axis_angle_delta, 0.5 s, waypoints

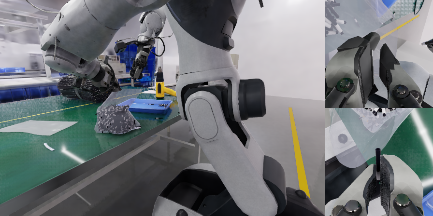R 211 156 214, 4 41 -91, 86 -48 -18, 3. L 222 258 182, 24 -83 -50, 13 -49 86, 0. Camera -302 691 273, 55 -79 -26, -82 -57 0

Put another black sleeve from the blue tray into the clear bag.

right position: 0.0 5.3 -1.6; rotation: 0.54 -0.02 0.84 6.8; gripper: 0.0
left position: 0.0 0.1 0.1; rotation: 0.88 0.34 0.33 0.2
